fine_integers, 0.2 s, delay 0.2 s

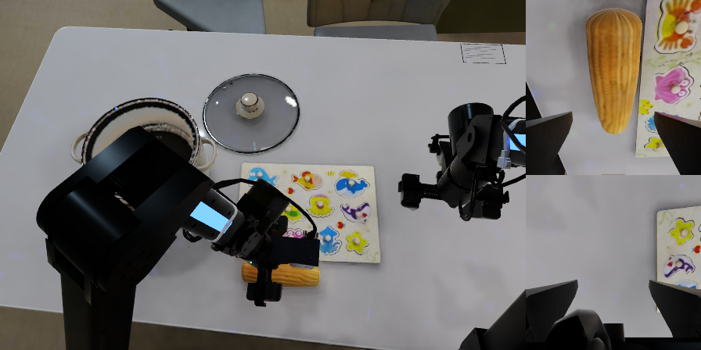R 287 -278 131, 2 0 -100, 18 98 0, 83. L 204 12 78, -4 -33 -94, 99 -12 0, 76. Camera -1 0 850, 46 5 -89, -1 -100 -6
28702,-27785,13103,2896,31123,-21,8284,20444,1160,7814,21628,19182,-3715,7624

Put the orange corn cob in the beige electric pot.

28714,-27788,13096,2897,31119,-23,8375,20455,1119,3796,21618,19167,-3716,7738
